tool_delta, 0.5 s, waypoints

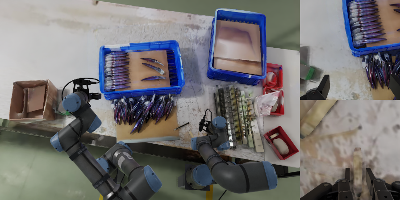R 413 1615 392, 0 100 0, 36 0 93, 26. L -336 1179 517, 0 86 52, 100 2 -4, 88. Camera 1629, 0 93 38, 100 0 0

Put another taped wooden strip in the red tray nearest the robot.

R500500500500500500475
